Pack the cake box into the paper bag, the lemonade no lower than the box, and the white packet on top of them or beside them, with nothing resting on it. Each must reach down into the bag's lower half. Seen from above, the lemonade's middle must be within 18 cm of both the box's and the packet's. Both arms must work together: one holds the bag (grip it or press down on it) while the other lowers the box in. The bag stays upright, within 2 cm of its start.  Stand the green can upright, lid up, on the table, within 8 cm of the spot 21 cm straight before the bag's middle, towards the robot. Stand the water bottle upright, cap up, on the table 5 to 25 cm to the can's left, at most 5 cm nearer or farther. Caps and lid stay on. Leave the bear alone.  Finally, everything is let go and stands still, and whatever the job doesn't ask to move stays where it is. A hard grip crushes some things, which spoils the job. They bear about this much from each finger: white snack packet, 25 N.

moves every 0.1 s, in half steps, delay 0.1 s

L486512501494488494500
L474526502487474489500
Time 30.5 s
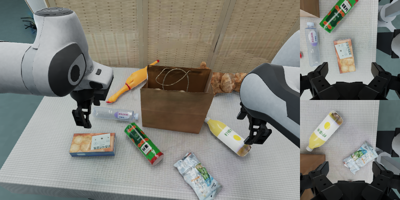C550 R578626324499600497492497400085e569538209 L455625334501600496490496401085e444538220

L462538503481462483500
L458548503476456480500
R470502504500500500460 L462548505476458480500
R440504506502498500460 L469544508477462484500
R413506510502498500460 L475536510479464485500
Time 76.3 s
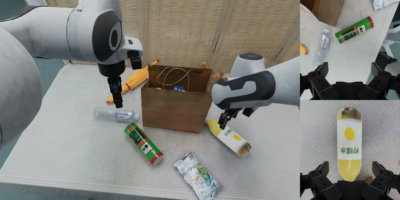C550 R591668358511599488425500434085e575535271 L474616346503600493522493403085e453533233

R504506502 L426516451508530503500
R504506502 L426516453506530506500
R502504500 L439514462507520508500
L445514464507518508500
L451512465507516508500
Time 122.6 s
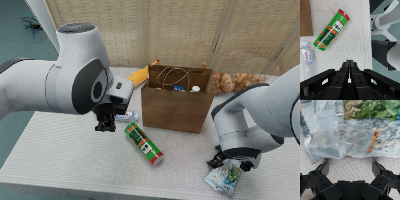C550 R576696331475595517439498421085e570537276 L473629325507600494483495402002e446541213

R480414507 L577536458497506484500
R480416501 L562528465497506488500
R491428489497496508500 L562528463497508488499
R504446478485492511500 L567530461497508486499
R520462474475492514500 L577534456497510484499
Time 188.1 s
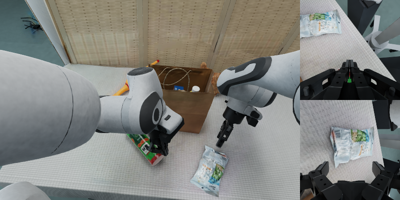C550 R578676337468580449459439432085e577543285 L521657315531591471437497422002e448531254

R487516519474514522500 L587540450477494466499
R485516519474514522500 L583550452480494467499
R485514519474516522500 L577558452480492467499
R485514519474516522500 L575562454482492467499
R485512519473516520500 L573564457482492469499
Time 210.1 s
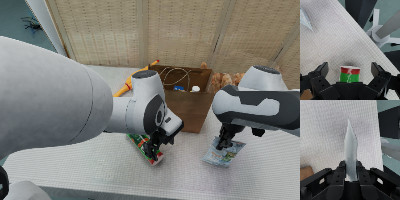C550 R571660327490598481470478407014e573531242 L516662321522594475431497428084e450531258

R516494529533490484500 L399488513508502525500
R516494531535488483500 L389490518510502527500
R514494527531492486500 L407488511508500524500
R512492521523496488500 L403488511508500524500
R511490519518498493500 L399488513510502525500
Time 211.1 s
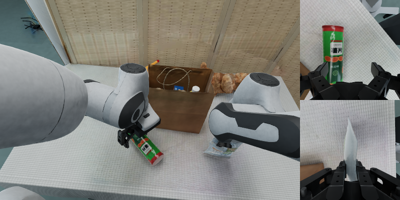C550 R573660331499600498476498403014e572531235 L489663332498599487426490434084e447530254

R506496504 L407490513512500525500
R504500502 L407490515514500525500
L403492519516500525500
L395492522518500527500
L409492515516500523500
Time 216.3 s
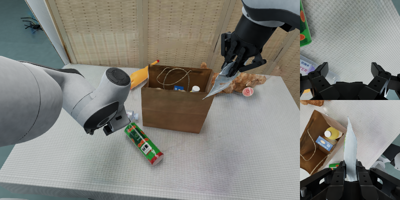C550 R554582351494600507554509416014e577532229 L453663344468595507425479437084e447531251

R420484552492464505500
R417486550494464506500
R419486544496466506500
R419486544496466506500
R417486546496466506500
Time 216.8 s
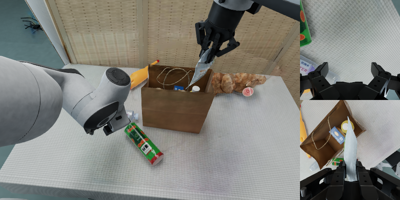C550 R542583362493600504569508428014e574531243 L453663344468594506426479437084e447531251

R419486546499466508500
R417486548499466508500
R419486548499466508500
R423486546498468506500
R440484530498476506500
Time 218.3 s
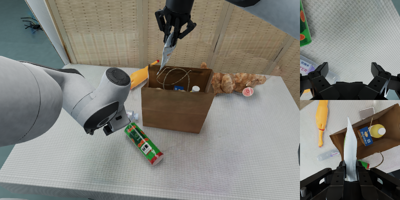C550 R517585383491600503587509452014e563535269 L453663344468594506426479437084e447531251

R479480489496494506500
R483480485496496506500
R487480483494496506500
R489480481494496506500
R489480481494496506500
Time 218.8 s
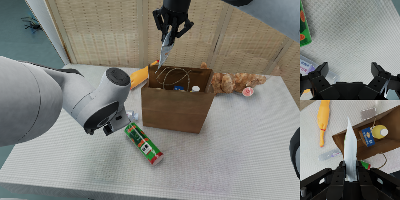C550 R516585384491600503587510452014e562536270 L453662344468594506426479437084e447531251

R489480481496496506500
R491482485496496506500
R497486488
R501492492
R506498496
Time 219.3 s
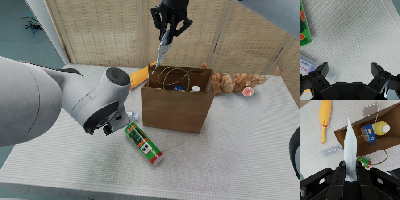C550 R514582382488599501588511454014e562536270 L453662344468594507426479436084e447531251

R504500496
R502500496
R500500496
R500500496
R502500496
R502502496
R502502496
R502502498
R502504498
R502504498
hold
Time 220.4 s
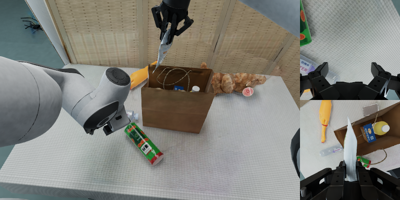C550 R514582382487599500588511454014e562536270 L453662344468594507426479436084e447531251

hold
hold
hold
hold
R500512506504500500500
R503526510506502500500
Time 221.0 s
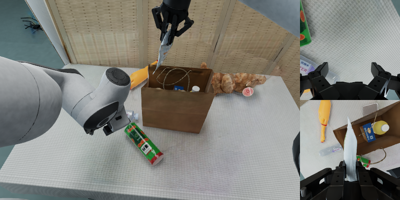C550 R515582382488599500588511454014e563535270 L453662344468594506426479436084e447531251

R503554510
R502578506
R502576502
R502582500
R502584498
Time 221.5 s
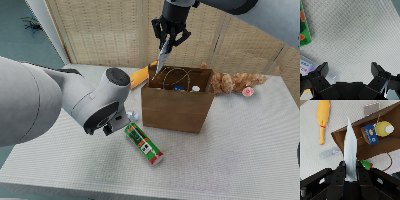C550 R515595383487599501587512453014e563535269 L453662344468594506426479436084e447531251

R500570498
R500576498
R498580500
R498570500
R496574500502498502500
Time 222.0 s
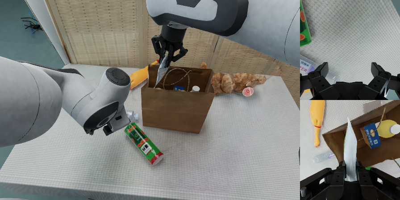C550 R515610382488599502587512452014e563535268 L453662344468594507426479436084e447531251

R494580502
R494570504
R492578507
R491586509
R491576511
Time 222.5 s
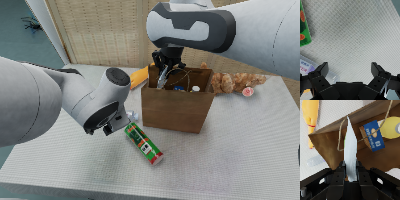C550 R516624381487599502587512452014e563535269 L453662344468594507426479436084e447531251

R489584513
R489588515
R489578515
R489584515
R489582515
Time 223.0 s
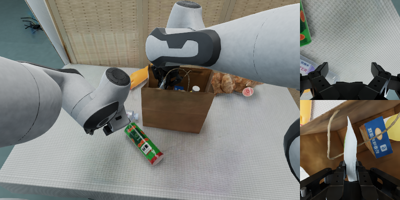C550 R516639381487599502587512452014e561537273 L453662344468594507426479436084e447531251

R489566515
R489560515
R491552515
R491548515
R491544515
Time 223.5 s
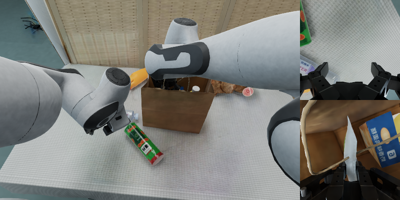C550 R516649381488599502587512452014e560538276 L453662344468594507426479436084e447531251

R489538515
R489532515
R489524517
R489522515
R489522515
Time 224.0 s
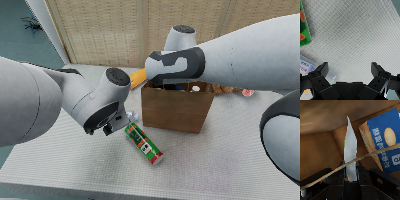C550 R516654381488599502587512452014e559539278 L453662344468594507426479436084e447531251

R491524511500496500500
R490524507
R491520509
R491514511
R491510513
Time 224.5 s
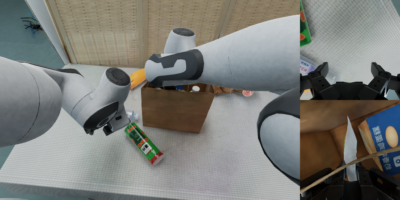C550 R517656380488599501587511452014e559540279 L453662344468594507426479436084e447531251

R491510515
R489510515
R489510515
R491508513
R493506511
R495502510
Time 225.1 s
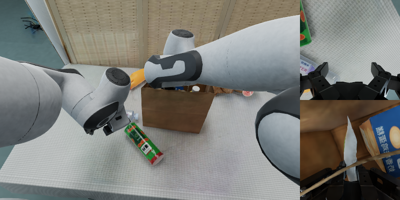C550 R516657380488599501588512453014e559540280 L453662344468594507426479436084e447531251

R497498510
R498496506
R498498502
hold
hold
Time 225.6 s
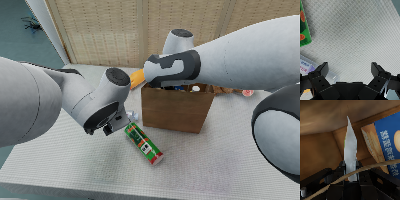C550 R515657382487599502588512454014e558541281 L453662344468595507426479436084e447531251

hold
hold
hold
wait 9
R502498500498500498522
R502498500498500498522
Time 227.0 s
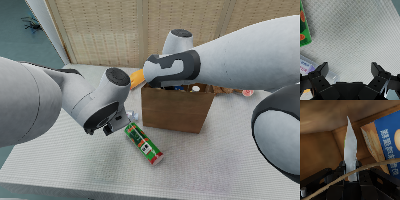C550 R515658381488599501588512454015e558541281 L453662344468595507426479436084e447531251

R500498502500500500521
R500498504500500500509
hold
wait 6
R500482500
R500462500
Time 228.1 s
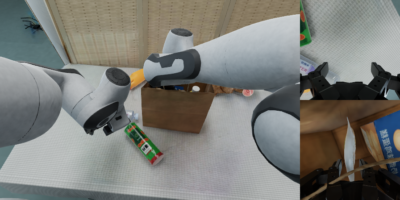C550 R515657381488599501588511454036e558541281 L453662344468595507426479436084e447531251

R500432500
R502410498
R504392496
R504412494
R505414492
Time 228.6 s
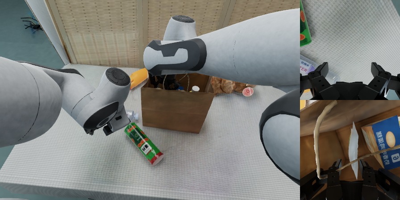C550 R515646383487599500588512454036e559539278 L453662344468595507426479436084e447531251

R507416489
R507410491
R508428493
R508422493502504496500 L526504498
R510418493502504496500 L550508496
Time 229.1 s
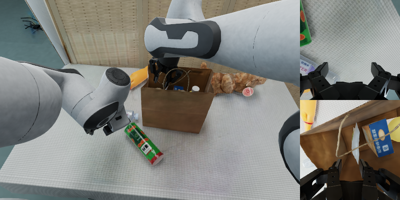C550 R514630382486599500588513455036e561537273 L454662344468595507426479437084e447531251

R510408493502504494500 L574512495
R512426495504504494500 L568512495
R524426494504504494500 L574516497
R536426493504504494500 L578520498496494502500
R547418491502504494500 L586524500496494502500
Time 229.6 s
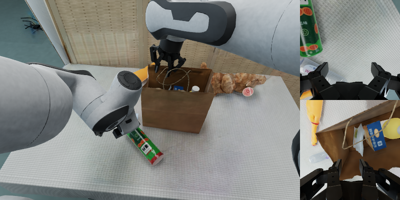C550 R515616382486599500588513455036e563535270 L464663343469595509424481438084e448531251

R568430491502504496500 L594526501494494504500
R585444488 L596528503494494504500
R599462487 L598528503494494504500
R577478486 L575526505494492504500
R577484484 L573526505492492505500
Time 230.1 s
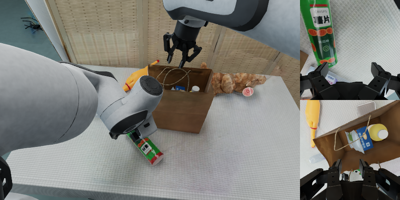C550 R527605382486599500587512453036e566534266 L479665341470595510423482439084e451531256

R579488480 L575526505492492505500
R582490476 L580524502494492504500
R574490475 L574524503494494504500
R550494474 L570524501494494504500
R526498476 L564522501494494504500
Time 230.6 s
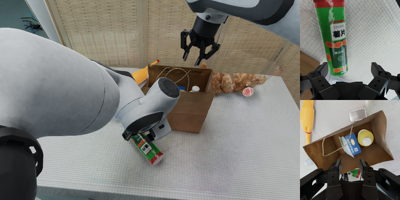C550 R541602382486599500587512452036e568533264 L491667341469595509423481439084e456531262

R510502477 L558522500494492504500
R505504480 L552520500494492504500
R505502484 L546520501496492504500
R501500490 L540518501496492504500
L538518499496492504500
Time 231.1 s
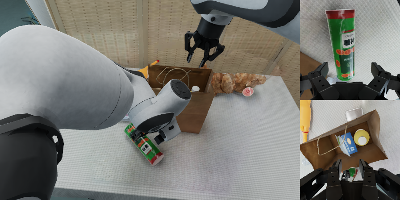C550 R543602380487599499588511453036e569533261 L497668341469595508423480439084e458532266

L536516499496494504500
R500502506 L536516499496494504500
R501502508 L534516500496494504500
R500502506 L528516500496494504500
R500500504 L522516500496494504500
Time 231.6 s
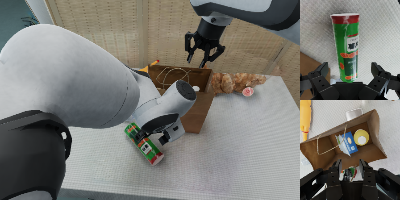C550 R543602379488599501588511454036e570532260 L501668340469595508423480439084e459533268

R500500504 L518516501496492504500
L516514501496492504500
L518514501496492504500
L516514503496494502500
L512512501
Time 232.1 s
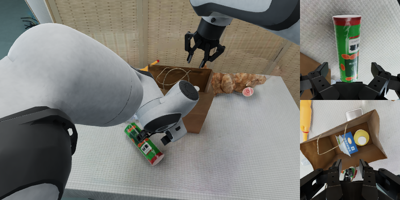C550 R543602379488599501588511454036e570532260 L502669340468594507425479437084e460533269

L506508502
hold
L496496500
L496494500
L494494500
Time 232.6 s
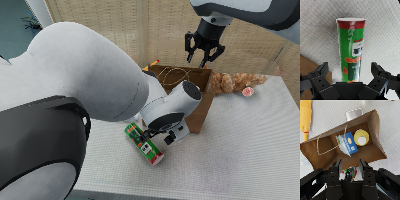C550 R543602379488599501588511454036e570532260 L504671341467594505426478436084e462534273

L494494498
L494494498
L496494498
L496494498
L498494498
L498494496
L496496496
L496500494
L496502494
L496502496
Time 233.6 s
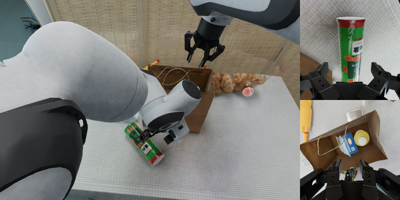C550 R543602380488599501588511454036e569532260 L503670341467594506426478436084e462534272

hold
hold
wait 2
L494530506500504498500
L487558511502506498500
L485572513502506498500
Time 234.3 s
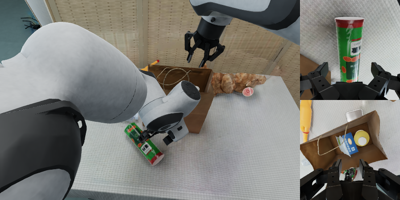C550 R543602380488599501588511454036e569532260 L503671340468594506426478436084e462534272

L479584516
L481584515
L485578515
L489570515
L493560515
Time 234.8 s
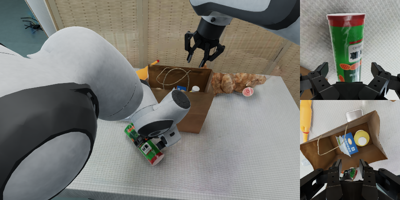C550 R543602380488599501588511454036e569532260 L499681340469595506424479439084e463536278

L495550514
L495542514
L493538513504498502500
L493536513502496502500
L491536511
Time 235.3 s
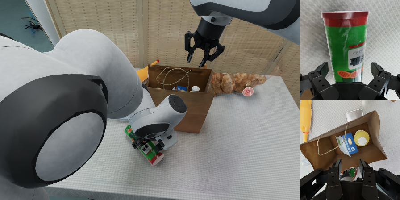C550 R543602380488599501588511454036e569532260 L497687340468595505425478438084e464538283

L491536511
L495534512
L497530512
L499526510
L501524512
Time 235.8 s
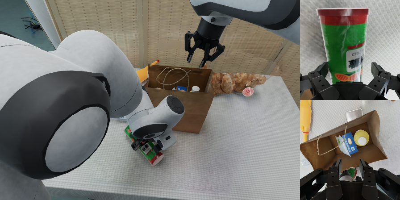C550 R543602380488599501588511454036e569532260 L496689340468595504425478438084e465539285

L501522512
L501520510
L503516508
L505508508
L507500508
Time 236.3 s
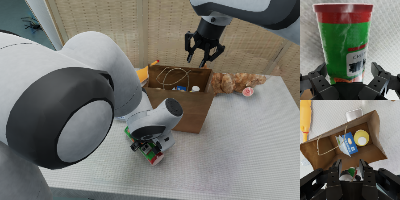C550 R543602380488599501588511454036e569532260 L495692341468595505425478437084e465540287

L506496506
L504494504
L500496500
L498496498
L496496496
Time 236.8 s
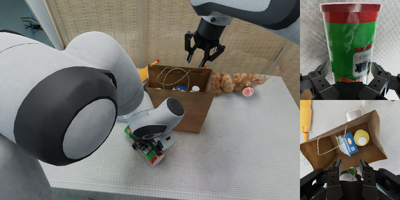C550 R543602380488599501588511454036e569532260 L496692342469595506425479437084e466540288

L496496498
L496496498
L496496498
L496496498
L498496498
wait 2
R518500477498516498540 L500496498500498500460
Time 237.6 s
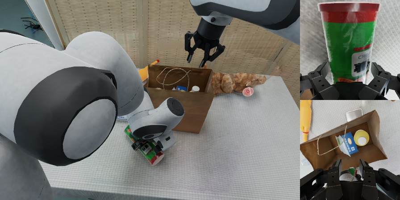C550 R543602380488599501588511454036e570532260 L496692342468595505425478437084e466540288

R535500455498532496540 L500496498500498500460
R553500432496544494540 L500472500500498500460
R564500415497548492536 L500448500500500500460
R567500403497550490522 L512438495491492489460
R567502399497550490509 L525436488480484477460
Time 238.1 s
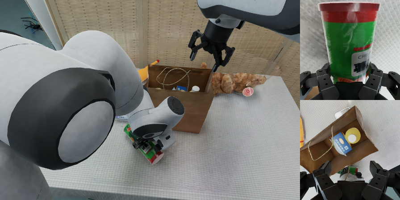C550 R549602374490600500575507434080e571531255 L495689342467594505427478436065e465539286

R565504399497552492500 L531430484474480470460
R563508401497552492500 L529428486471478466490
R563510405497552492500 L529428490473478462490
R563510405497550490500 L532430494473478460490
R561510407497550490500 L534438494475478460490
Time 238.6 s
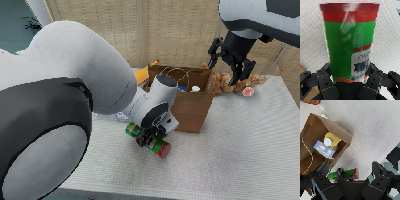C550 R562601357495600498544501410085e574531238 L502676339489598484435481427065e460535277

R561510407497550490500 L536446493475478460490
R559510407497552490500 L538458493477478458490
R559510407497552490500 L538466495479478455490
R543510431499536492500 L536478497481476455490
R525510454502518494500 L534484498481476455490
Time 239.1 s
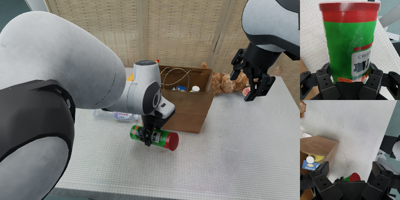C550 R573600343498600495512496401085e574532227 L509668336517594470444484419065e458533273

R508510473504506496500 L532488500483476453490
R501512484 L532492500485474453490
R501512488 L530498500485474453490
R501512490 L528502498487474453490
R503510492 L526506500489474453490
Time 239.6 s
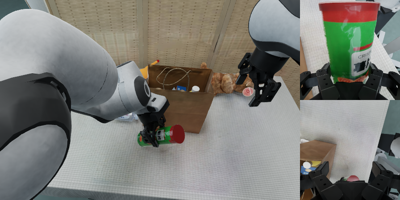C550 R574601340498600495509496401085e574533223 L516665335544583465453488412065e457534274

R502506496 L526508502489474453490
L526512502491472453490
L526514502493472452490
L526516504495472452490
L524518504495470452490
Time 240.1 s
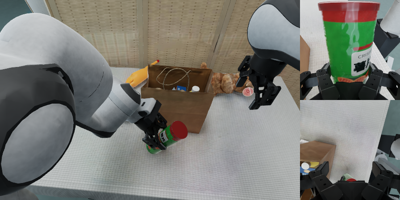C550 R574602339499600497510497401085e574534221 L523665332574561470467492406065e456535279

L525518506496470450490
L523520506498470450490
L523522506501468452490
L519522509501470456490
L511520511502476466490
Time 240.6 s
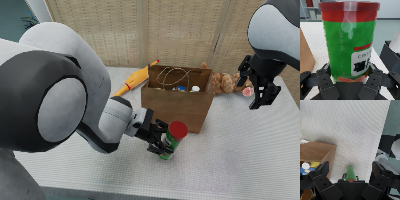C550 R574602339499600497510497401085e574534221 L529666330591537480480496402065e456538287

L501522514503482480490
L495522518505486490490
L493518521506490494490
L495516520506492496490
L495516520506492496490
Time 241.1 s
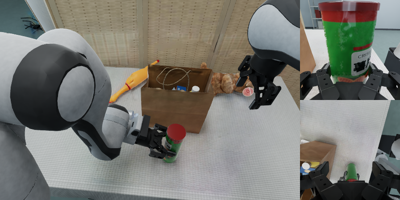C550 R574602339499600497510497401085e574534221 L530668329595528485485496401065e456541293

L495518520506492496490
L495522520506492496490
L495524520506492496490
L496524522506490496490
L496522524506490496490
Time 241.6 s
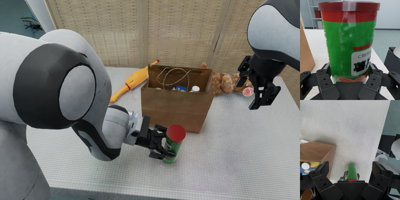C550 R574602339499600497510497401085e574534221 L530669329595527485485496401065e456542294

L496520524506492496490
L496520524506492496490
L496518524506492496490
L496516522506492496490
L496514522506492496490
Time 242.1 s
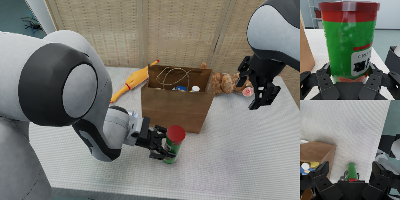C550 R574602340500600497510497401085e574534221 L530670329595527485486496401065e456543296

L494514523506492496490
L495512518504494498490
L497510512
L500506506
hold
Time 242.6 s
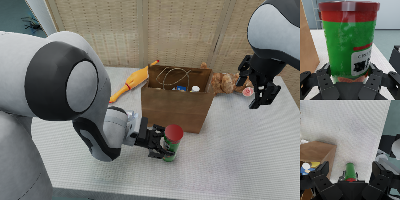C550 R574602340500600497510497401085e574534221 L529672332596526489489499401065e455544298

hold
hold
hold
hold
L502502498500500502520
L502502498500500502520
